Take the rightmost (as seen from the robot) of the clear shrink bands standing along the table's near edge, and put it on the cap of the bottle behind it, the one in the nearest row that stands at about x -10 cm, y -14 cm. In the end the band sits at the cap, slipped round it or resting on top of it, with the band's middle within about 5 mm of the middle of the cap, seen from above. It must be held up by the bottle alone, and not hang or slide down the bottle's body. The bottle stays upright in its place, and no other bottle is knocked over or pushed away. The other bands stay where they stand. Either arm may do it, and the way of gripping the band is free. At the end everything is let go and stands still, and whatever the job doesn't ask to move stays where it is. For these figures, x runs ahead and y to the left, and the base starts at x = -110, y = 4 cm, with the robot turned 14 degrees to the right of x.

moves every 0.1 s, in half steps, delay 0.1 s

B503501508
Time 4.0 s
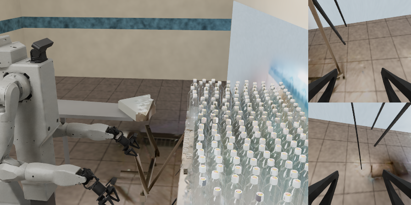C520 R452777608574563477486481403089e305741640 L474777751576565496484513402089e324742767 E500533

B507502512
B510502517
B512503519
B513503519
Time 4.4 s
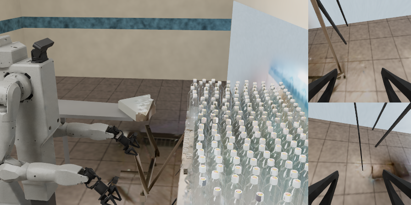C520 R456777612575563479489481402089e308741640 L474777755576565498486513402089e324742767 E500533

B513503519
B513503518
B513504519
B513504519
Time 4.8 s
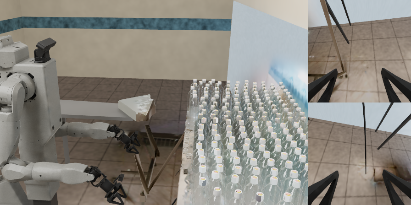C520 R463777618576563482493481402089e314741640 L475777762576565501490513401089e325742768 E500533

B513504519
B513503519
B514503519
B514503518
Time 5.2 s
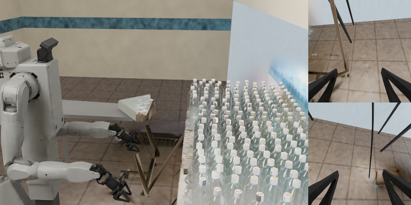C520 R470777624576563485497481402089e320741640 L476777769576565504494513401089e326742768 E500533

B514503518
B513504519
B513504519
B513504519
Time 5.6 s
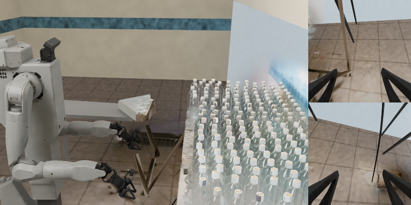C520 R477777630577563488500481402089e326741640 L477777775576565507498513401089e327742769 E500533

B513503519
B513503519
B513503518
B514503518
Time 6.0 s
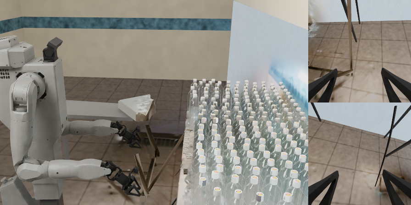C520 R483777637577563492505481402089e332741641 L477777782576565510502513401089e328742769 E500533

B514503519
B514503519
B514503519
B513503519
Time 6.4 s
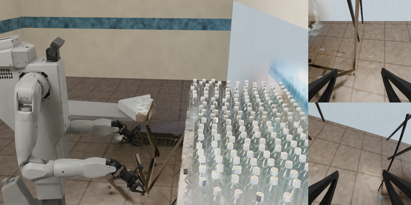C520 R489777644578563495508481402089e338741642 L478777789575565513506513401089e328742770 E500533

B510503513
B507502507
hold
hold
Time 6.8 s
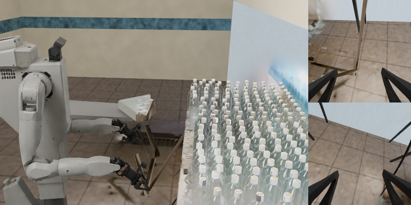C520 R493777649578563497511481402089e342741643 L478777793575565515509513401089e329742771 E500533

hold
R502490500
R502478500502500498500
R511452507505500494500
R519434510507500495500
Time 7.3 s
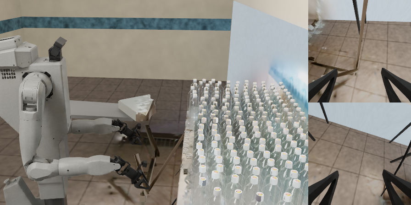C520 R493773650579562498511482402089e343741643 L478777793575565515509513401089e329742771 E500533

R534416520507500493491
R551402530509498489491
R564404543509498489491
R571412548509500489495
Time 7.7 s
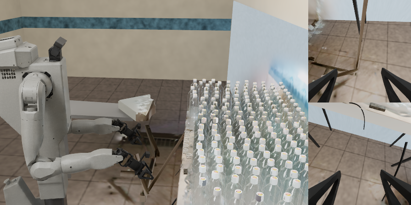C520 R503754655582557501510487401077e352741647 L478777793575565515509513401089e329742771 E500533

R579424553511500491492
R582434557511498491495
R575450551509498493493
R566460542507500493495
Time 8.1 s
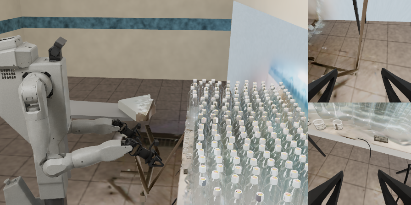C520 R516743664585553505511492401068e364740652 L478777793575565515509513401089e329742771 E500533

R562466537507500493500
R562474539507500495495
R564478539507500495495
R566474538507500493500
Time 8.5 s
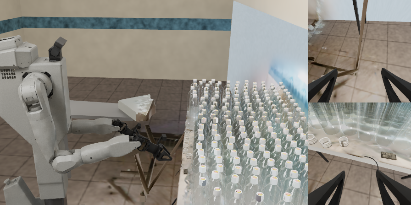C520 R528739670587549507510496401061e376737658 L478777793575565515509513401089e329742771 E500533

R568478536507500493495
R571488534505500494495e563474511
R565492531504498496500e560474505
R542492521
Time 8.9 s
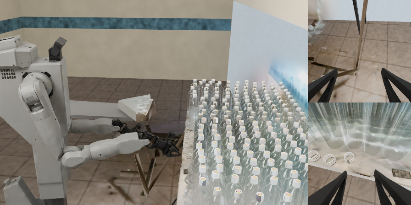C520 R541737679588546510511500401056e386732662 L478777793575565515509513401089e329742771 E500533

R538494504
R536502504
R533510508
R529500507
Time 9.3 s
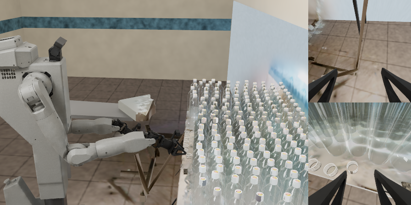C520 R549737680588546510511500401056e393729663 L478777793575565515509513401089e329742771 E500533

R526496505e523488491
R519498506e519490490
R515502506
R515504496
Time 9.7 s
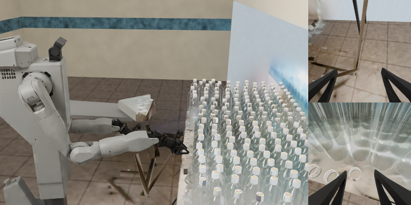C520 R552737682589545511512500401056e397727663 L478777793575565515509513401089e329742771 E500533

R515504496
R516502498
R512498499
R506496499
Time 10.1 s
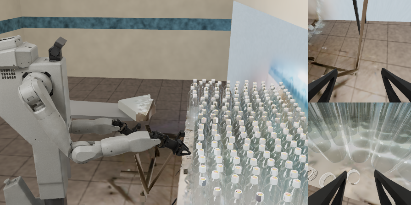C520 R554738682588546510511500401056e398726663 L478777793575565515509513401089e329742771 E500533

hold
hold
hold
R503502508
R504504517
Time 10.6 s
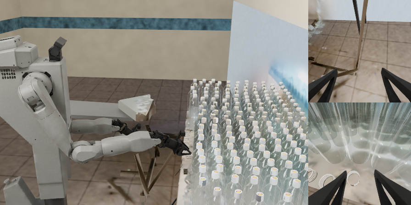C520 R554738682589545510511500401056e399725663 L478777793575565515509513401089e329742771 E500533

R505516523
R506524521
R502528522
R500520514
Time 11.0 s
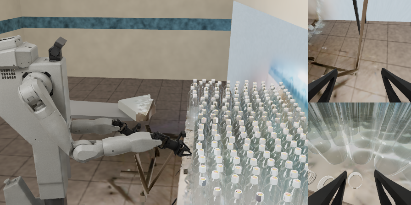C520 R556742685589545510511500401056e400725664 L478777793575565515509513401089e329742771 E500533

R501516506
R502514504e503500488
R502516504e504500486
R502516504
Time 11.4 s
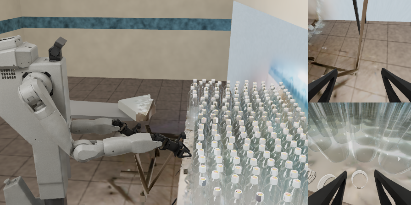C520 R555745688589545511512500401056e400725665 L478777793575565515509513401089e329742771 E500533

R501512492
R501510494
R502510498
R500510498500502500478
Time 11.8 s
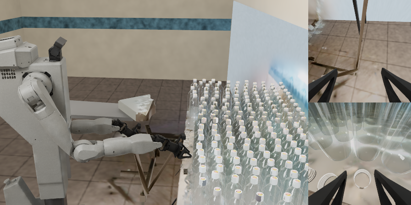C520 R556747687589545510512500401056e400725664 L478777793575565515509513401089e329742771 E500533

R500506500500500500478
R500502500500500500490
hold
hold
